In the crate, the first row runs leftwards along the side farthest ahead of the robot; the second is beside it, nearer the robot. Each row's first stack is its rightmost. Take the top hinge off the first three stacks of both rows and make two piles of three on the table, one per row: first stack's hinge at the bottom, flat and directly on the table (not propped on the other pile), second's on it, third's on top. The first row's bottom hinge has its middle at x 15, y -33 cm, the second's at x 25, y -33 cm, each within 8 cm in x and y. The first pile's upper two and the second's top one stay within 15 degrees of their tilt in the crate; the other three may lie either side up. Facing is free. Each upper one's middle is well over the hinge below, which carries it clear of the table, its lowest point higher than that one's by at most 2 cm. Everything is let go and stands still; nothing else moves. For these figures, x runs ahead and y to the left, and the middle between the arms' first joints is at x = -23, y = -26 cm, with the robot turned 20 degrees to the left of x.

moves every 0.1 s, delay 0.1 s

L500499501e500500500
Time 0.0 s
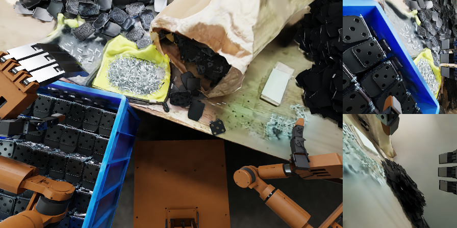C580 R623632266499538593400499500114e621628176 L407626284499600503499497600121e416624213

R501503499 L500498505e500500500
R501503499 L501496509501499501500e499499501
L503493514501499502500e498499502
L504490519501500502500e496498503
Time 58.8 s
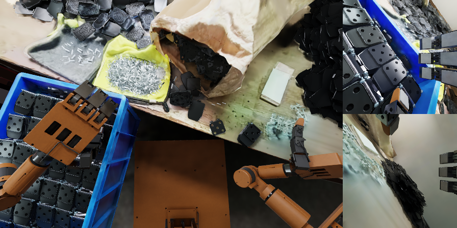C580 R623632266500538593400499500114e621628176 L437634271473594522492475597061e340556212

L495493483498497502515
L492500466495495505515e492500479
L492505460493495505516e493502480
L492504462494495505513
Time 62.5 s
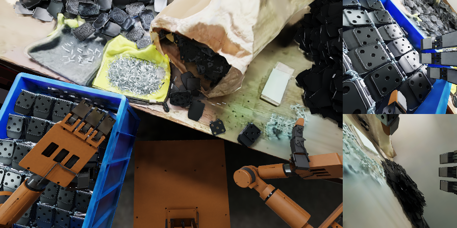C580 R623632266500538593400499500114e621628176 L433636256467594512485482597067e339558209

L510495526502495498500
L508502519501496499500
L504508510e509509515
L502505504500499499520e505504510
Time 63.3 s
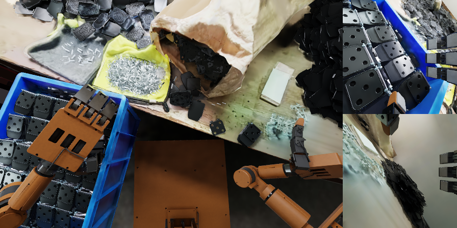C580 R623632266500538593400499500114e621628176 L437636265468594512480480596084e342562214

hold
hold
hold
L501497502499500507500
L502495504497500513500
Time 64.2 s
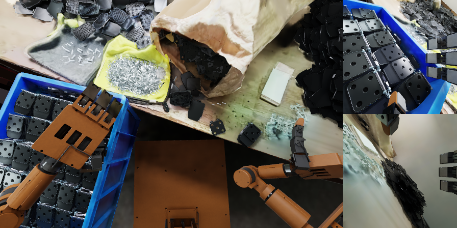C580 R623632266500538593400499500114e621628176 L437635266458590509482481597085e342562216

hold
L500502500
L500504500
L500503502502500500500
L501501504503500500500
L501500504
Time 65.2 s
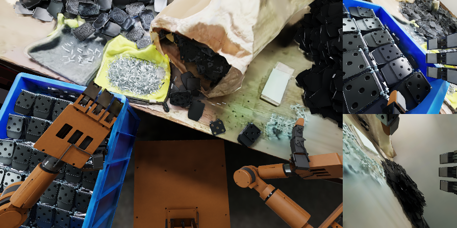C580 R623632266500538593400499500114e621628176 L437635267458590511482479596085e343562216

L498498496
L498502496
L498505496
L499507498499500500500e503500506
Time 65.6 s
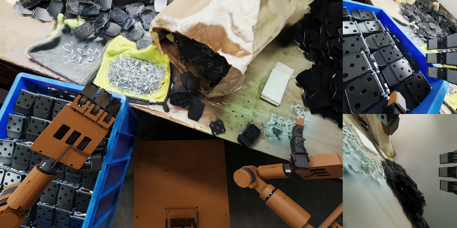C580 R623632266500538593400499500114e621628176 L436635266458590512482479596085e342562216

L500507500497500501500e503498507
L501504501
L500503501
hold
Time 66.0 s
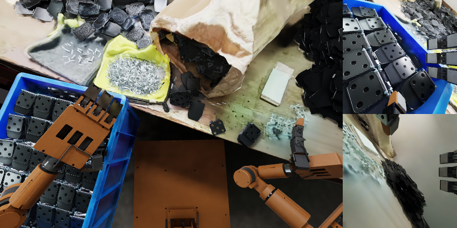C580 R623632266500538593400499500114e621628176 L437637266457590509482481597085e343562217

hold
hold
hold
L500500500500500500482
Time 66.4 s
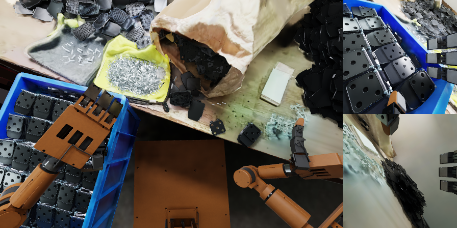C580 R623632266500538593400499500114e621628176 L437637266458590509482481597085e343562217

L500500500500500500482
hold
hold
hold
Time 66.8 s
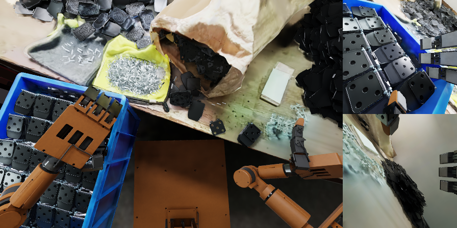C580 R623632266500538593400499500114e621628176 L437637266458590509482481597066e343562217

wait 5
L500497500
L500495500
L498491500
L497487501
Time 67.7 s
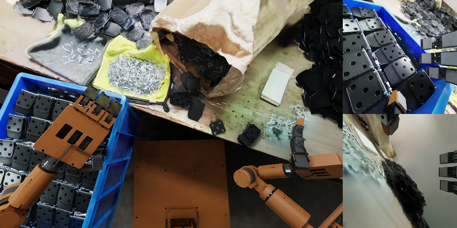C580 R623632266500538593400499500114e621628176 L436635266458590509482482597066e342559216

L492478502503501495500
L489470502506502491500
L490468504508507492500
L495471502507512493500
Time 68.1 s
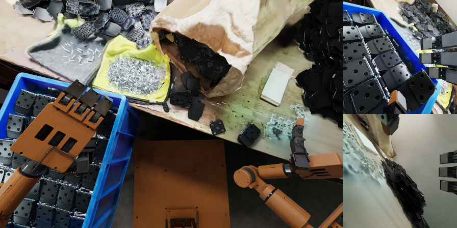C580 R623632266500538593400499500114e621628176 L434624266469594516484478596066e338551208

L496483502505508497500e491484472
L497494503503502501500e496499485
hold
hold
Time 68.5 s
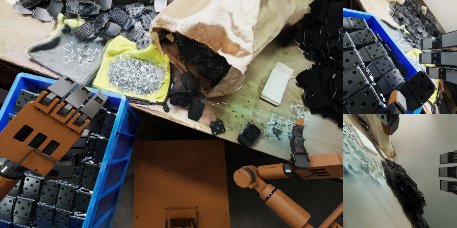C580 R623632266500538593400499500114e621628176 L432620267471593523490474596066e335546201

hold
hold
L514500501499502500500
L527501503499505501500
L541501505499508502500
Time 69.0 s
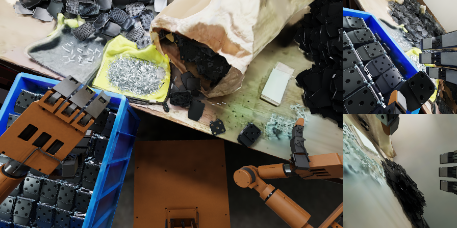C580 R623632266500538593400499500114e621628176 L436620268471593523492474596066e336548204

L548501506499509503500e513527528
L557502505498509502500e519535532
L561505503497509502500
L565506499497509502500
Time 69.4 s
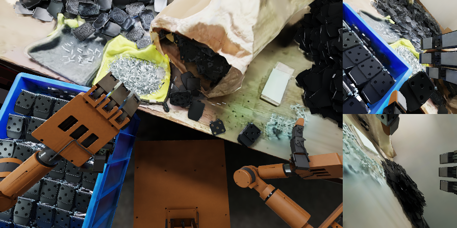C580 R623632266500538593400499500114e621628176 L460621271470592525508476597066e346560220

L565507497497508503500
L565509493496506502500
L565510490496505502500
L564513486496503502500
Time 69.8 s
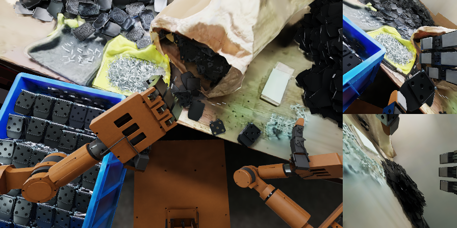C580 R623632266500538593400499500114e621628176 L487625270468591526518479596066e365575237

L563514484496502501500e565533525
L562515481496501501500
L561515481497501502500
L561515480497500502500
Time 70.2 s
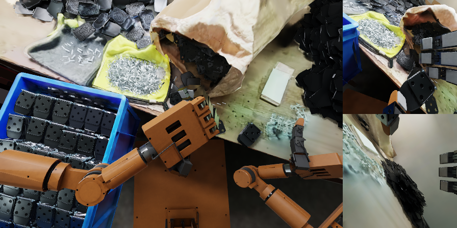C580 R623632266500538593400499500114e621628176 L509630265466591523520483596066e388586246

L561515481497500502500
L562516484496500502500
L561515488497500502500
L560515502
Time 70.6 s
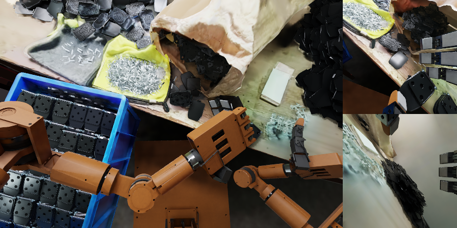C580 R623632266500538593400499500114e621628176 L538638259463591519520488597066e418594246

L558515514498499501500
L548514528499498500500
L538512537
L524514536501499500500
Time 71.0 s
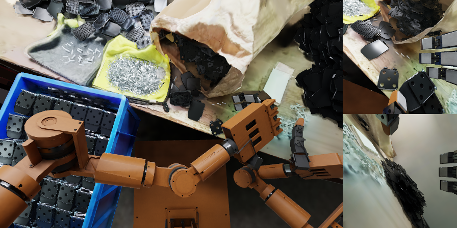C580 R623632266500538593400499500114e621628176 L556644268462591516519490598066e435596242

L515515532e514505489
L508515521e508509488
L503516510
L501511504
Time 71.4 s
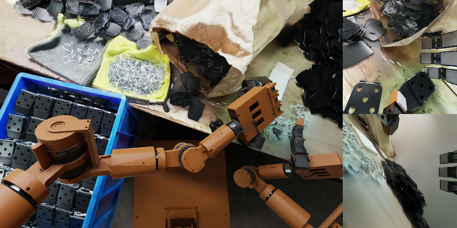C580 R623632266500538593400499500114e621628176 L562651280462591517517489598066e441597239

L500507501
L500503500500500501526
L500501500500500501526e500505495
L500501500499500500508e499505496
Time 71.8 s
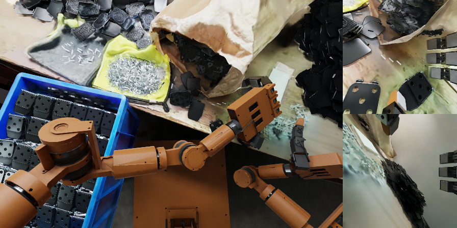C580 R623632266500538593400499500114e621628176 L562651281462591517517489598092e441598237

hold
hold
hold
hold
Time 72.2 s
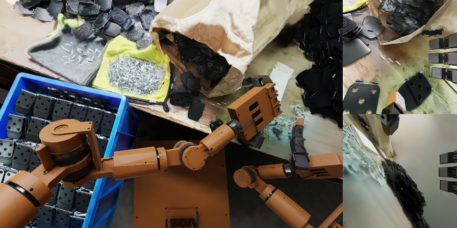C580 R623632266500538593400499500114e621628176 L562651281462591517517489598090e441599237

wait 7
L498490497
L497480494
L489481481
L482483469500501499500
L471488459
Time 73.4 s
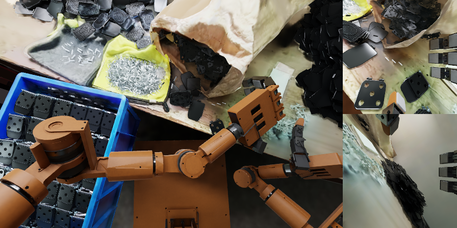C580 R623632266500538593400499500114e621628176 L558644273462591517518489598090e435599239

L463490454500502500500e467514496
L451489467500502500496e455511500
L441486481501501499500
L436487500503500498496
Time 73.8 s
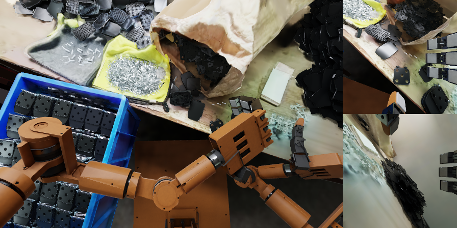C580 R623632266500538593400499500114e621628176 L539639258463591519521489597086e418602239

L436485512504499498494
L436486518504499498496
L436485518504500498494
L435485517505500498496e431467499
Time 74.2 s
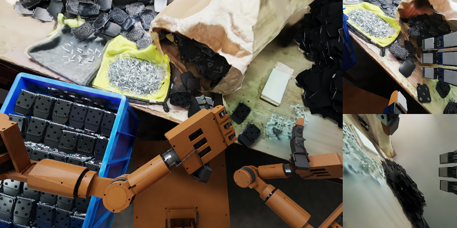C580 R623632266500538593400499500114e621628176 L512632262466591523520483596075e390595239

L435486516504499498495e432463493
L434487513504498499500
L434488508504497498495
L433492503503496498495
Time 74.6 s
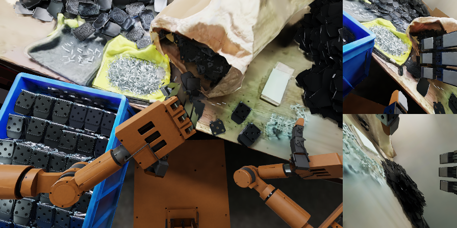C580 R623632266500538593400499500114e621628176 L485626266470592527517478596063e363580232

L432493500503495499500e446453463
L432494495503494498500e454450462
L433495492503494498500
L434498488502493498500
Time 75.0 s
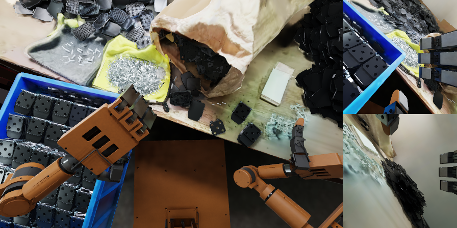C580 R623632266500538593400499500114e621628176 L458625263471592526508476597062e343563214

L435499486502493498500
L443500486501494498500
L449500488501494498500
L461499491501495498500
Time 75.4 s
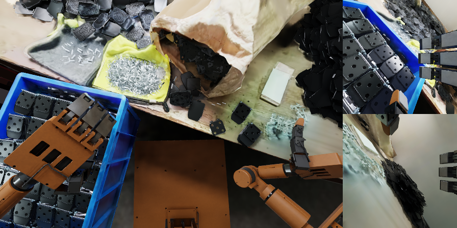C580 R623632266500538593400499500114e621628176 L434624257473593524497475597062e335548197

L469500493501496499500
L484500496
L495500499
hold
